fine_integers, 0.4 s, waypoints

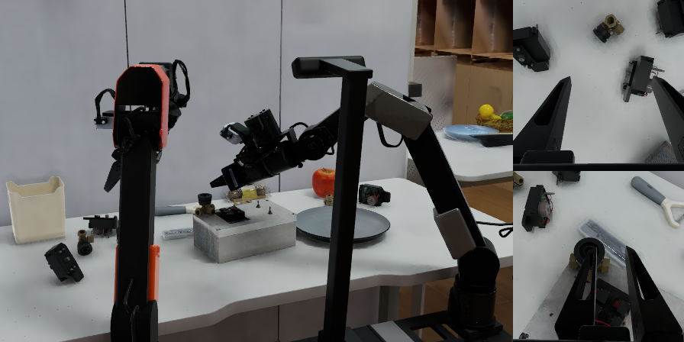R 349 78 144, 74 51 -43, 59 -81 6, 23. L 347 290 167, 39 45 -81, 76 -65 1, 69. Camera -902 494 528, 89 -36 -26, -38 -93 0
34892,7841,14373,-23072,-8005,-14823,2344,34688,28982,16673,-25079,-11700,-8309,6861

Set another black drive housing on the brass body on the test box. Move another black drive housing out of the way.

33524,15707,14679,-22396,-7576,-15361,2367,32377,36322,16033,-25964,-13940,-5516,6960
